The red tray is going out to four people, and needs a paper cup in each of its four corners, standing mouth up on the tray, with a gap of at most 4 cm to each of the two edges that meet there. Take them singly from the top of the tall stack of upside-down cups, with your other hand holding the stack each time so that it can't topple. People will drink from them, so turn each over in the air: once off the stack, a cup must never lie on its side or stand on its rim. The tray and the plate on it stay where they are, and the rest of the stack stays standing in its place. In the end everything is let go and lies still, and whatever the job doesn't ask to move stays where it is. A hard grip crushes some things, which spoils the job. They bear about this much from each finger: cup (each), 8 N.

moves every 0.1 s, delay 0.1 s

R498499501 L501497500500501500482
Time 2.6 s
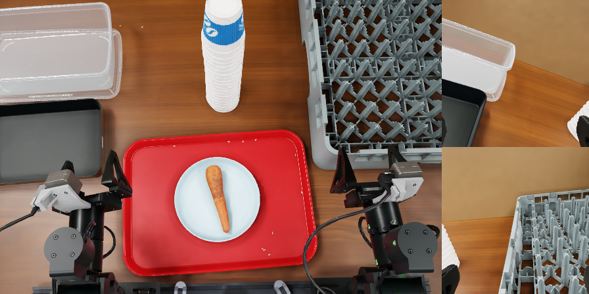C571 R566674310489506599599512510093 L440679304495512599595468508092

R497499502500499500500 L503494500499501501482
R488496508501496499500 L510478501497505503491
R481492513502494498500 L516460503495508505500
R470496520500491497500 L525428509495513508500
R466496525500491496500 L532409515496517511500
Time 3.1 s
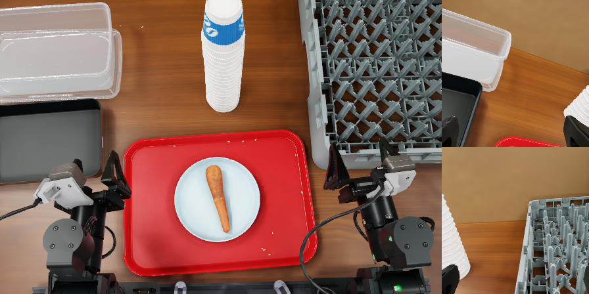C571 R558671314479503598597511520093 L445674305503523597596471504075

R462499528500491495500 L539405525496520513500
R460496530501491495500 L544408532496522514500
R457494532503491496500 L552418540496523515500
R454496532505490496500 L558424544497524515500
R450503531504490496500 L565437548498525515500
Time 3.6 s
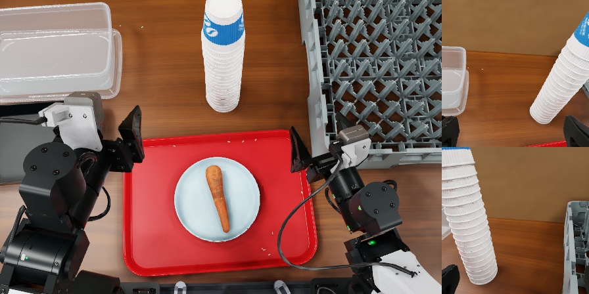C571 R541674324464505593593507536093 L461645317522539589597485482075

R447508530504490496500 L570446550499525514500
R445511527505490496500 L566462544500522512500
R446515524505490497500 L560469538502519509500
R457513518505493497500 L541478525503513506500
R467510514504495498500 L528483518504509503500
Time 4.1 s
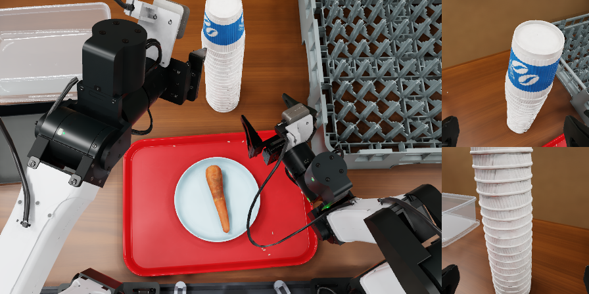C571 R518682334448505586586502552093 L487634338538553576590498457075

R481501510504497499500 L515486509504505501500
R489496508504499500500 L510484505504504500500
R494492505504500500500 L508484503504503499500
R495492504504500500500 L507484502504503499500
R495492504503500501500 L507485502504503499500
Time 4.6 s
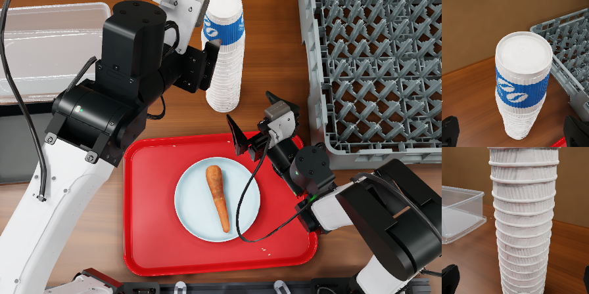C571 R512686336446505584584500555093 L491634341539554574588500453075

R496493504503500501500 L506485502504502499500
R497494503 L506485502504502499500
R499498502 L505488501503502499500
L503492501
L502497501
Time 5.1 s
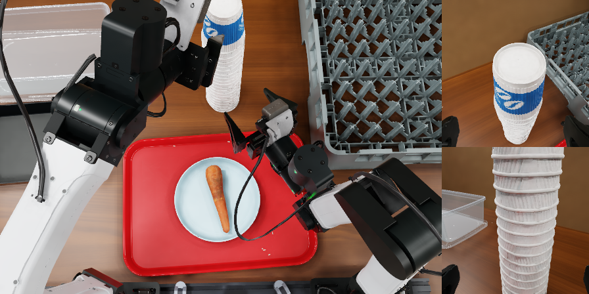C571 R511684337445503583583499555093 L492631341541552575588501452075

hold
hold
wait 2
R494500510 L505503508
R488500521 L510507516
R478500539 L518517530
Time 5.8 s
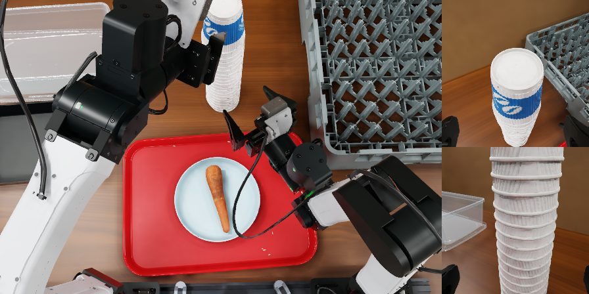C571 R510683339445502584584499555093 L494631343542551575587501451075

R472502551 L523524540
R475501548 L520523536
R481501538 L515519529
R491502520499499499495 L506506515500498500495
R497503509499499499495 L501497507501498499495
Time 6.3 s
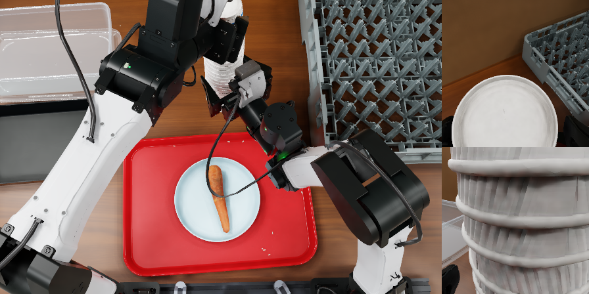C571 R499683357446501584584499554090 L503640357542553574586501449072

R501504502499499499495 L498495502501498499495
R501504501499499499495 L498496502501498499495
R501505501499499499495 L498497502501498499495
R501505501499499499495 L497498502500498500495
R501504501499499499495 L497499501500498500495
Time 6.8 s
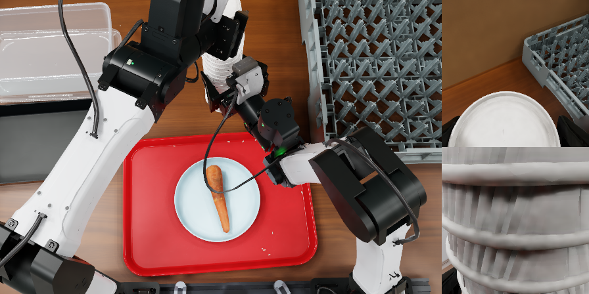C571 R499683358446502584584499554082 L503639357543552574586501449064

R501503500499499500495 L498499501500498500495
R500502500499499500495 L498502500499499500495
R499502499 L499502500499499500495
L499502500
hold
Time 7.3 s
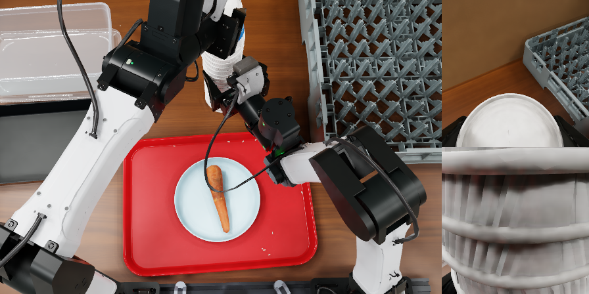C571 R499683358446502584584499554078 L503639357542551575587501450059

R499501500499500500509
R500501500 L499492499500500500509
L500484499
L501463500
L501446501
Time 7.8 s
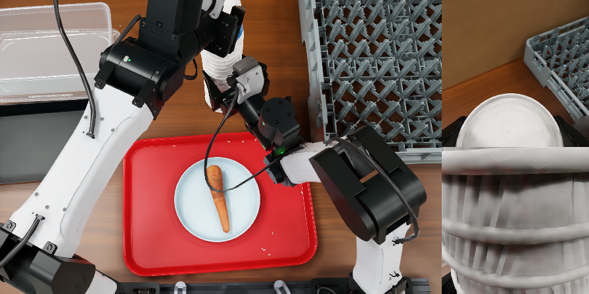C571 R499683358445502584584499555078 L502635357541554574587501451059

L502438502
L503439502503500498500
L503463501502500497500
L504483502501500495500
L499500494495497486500
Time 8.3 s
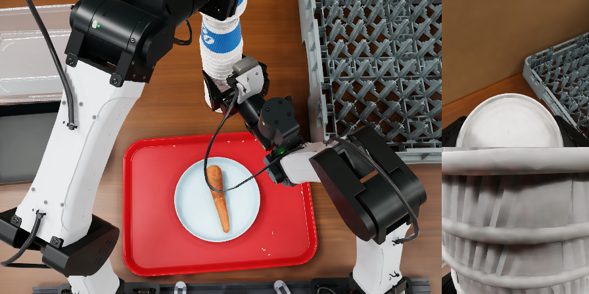C571 R499683358445502584584499555078 L502613357542550576587500451059

L497503488491494476500
R503501494500500500514 L491504477485491461500
R507501489500500500514 L485494466483488449500
R518497470500500501507 L480488459480486439500
R527489455501500503500 L482489457478486435500
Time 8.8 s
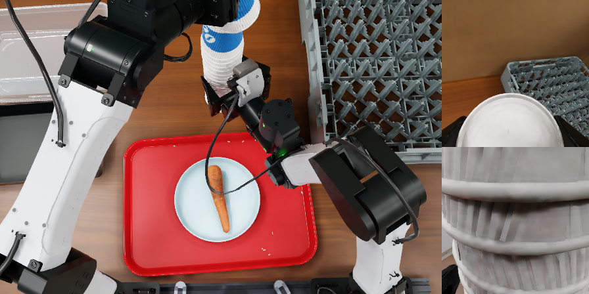C571 R500687356445507584584499555091 L500616353551540576585462464059

R531465443499500512500 L484500458475486433500
R530447439495501520500 L485512462473487433500
R523427440488501531500 L484522466471487433500
R516415443483502540500 L483527469471487434500
R505404458481504548500 L486529476475489443500
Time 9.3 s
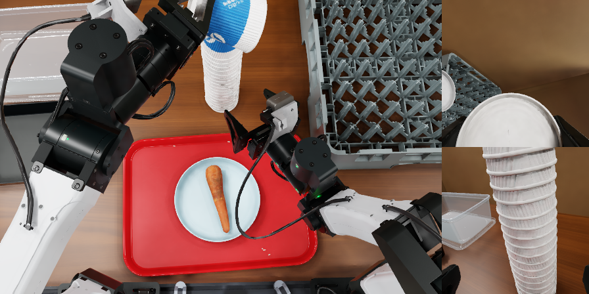C571 R511676333444512582582519554091 L493616338558509581528405490059

R499403472478506552500 L487529482478489451500
R493404484475507553500 L492529490484492466500
R492397487475508554500 L493528495488494478500
R495403489478508551500 L494521497493496488500
R497412490481508547500 L495515496496498494500
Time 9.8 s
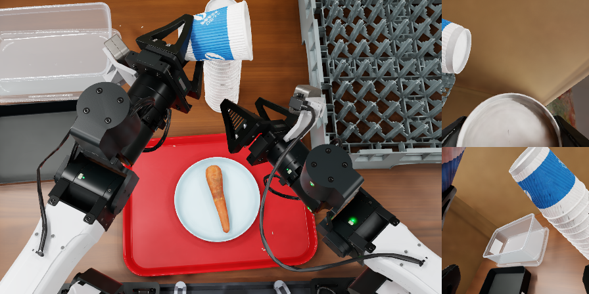C571 R508645321441511580559574533091 L491626334550499587478403511059

R501437494487507535500 L497508494499499497500
R504455496492506525500 L497505494
R506473499496505516500 L497504494
R505479500500504510500 L498504494
R505481500502503507500 L498505494
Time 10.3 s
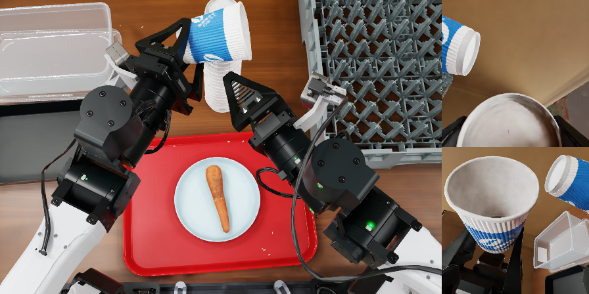C571 R507630319443507582533593515091 L490628333549499587474404514059

R504481499503503505500 L498504496
R504482499503503505500 L499503498
R504481499504503505500
R504484500503502504500
R503488499503501503500
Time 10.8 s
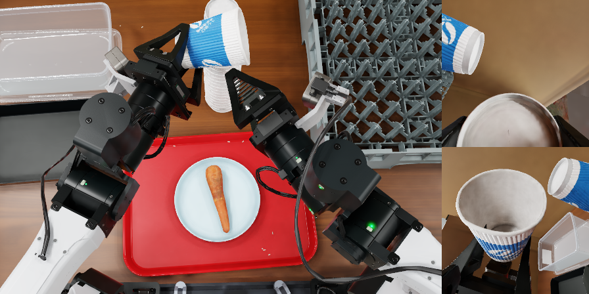C571 R507628319444505583530594515091 L490629332549499587474404513059

R502492499
R502496499
hold
hold
hold
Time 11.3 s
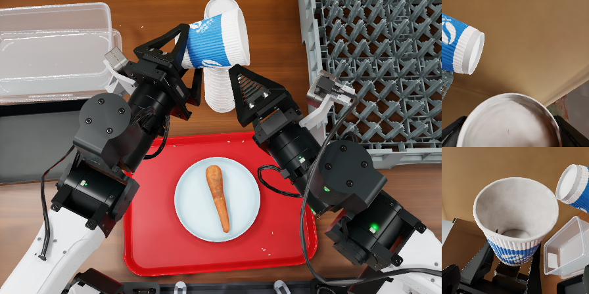C571 R508625319445502583527595516091 L490629332549499587474404513059

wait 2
R499502500
R499502500
R500502500
R499502500
R500502500
R495501508
R490501515499500500500
R480501530498500501500
R475498543497500502500
